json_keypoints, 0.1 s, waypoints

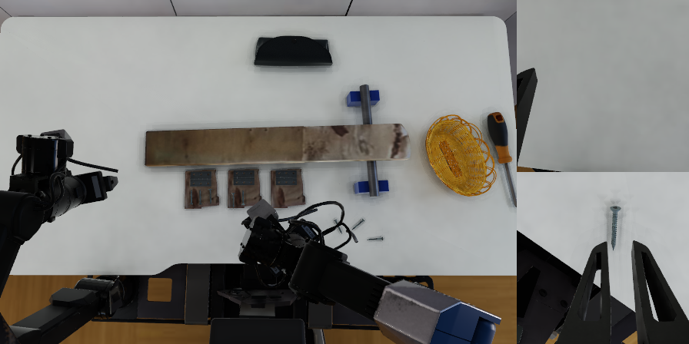R 128 -44 63, 16 14 -98, 67 -75 0, 15. L 221 328 121, 25 5 -97, 21 -98 0, 94. Camera 151 2 840, 14 1 -99, 3 -100 0
{"right": {"points": [108.0, -60.4, 179.7, 115.9, -30.5, 62.4, 139.3, -56.8, 62.6]}, "left": {"points": [191.0, 321.7, 236.8, 232.9, 272.0, 120.9, 209.4, 383.6, 120.7]}}

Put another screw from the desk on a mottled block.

{"right": {"points": [106.2, -62.4, 168.8, 113.3, -31.8, 51.6, 137.8, -58.8, 51.7]}, "left": {"points": [190.8, 321.5, 236.7, 232.4, 271.6, 120.6, 209.8, 384.1, 120.8]}}
